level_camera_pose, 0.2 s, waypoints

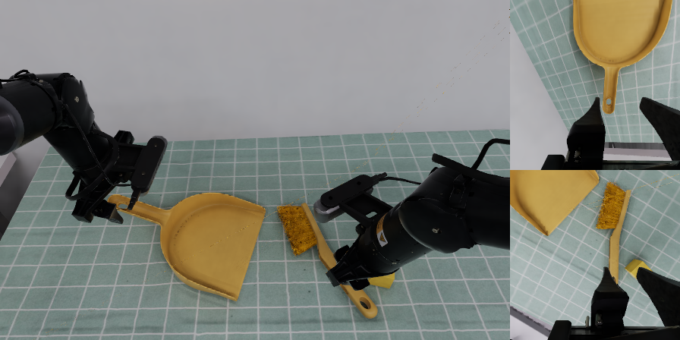R 132 490 261, -14 96 24, 87 1 49, 50. L -221 454 365, 5 98 17, -25 18 -95, 67. Camera 567, -2 73 68, 100 3 0
R533622315486596524587501549050 L445613341505598517475518405067

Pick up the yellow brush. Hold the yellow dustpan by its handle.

R533622315486596524587501549048 L445614343505599515471516406067
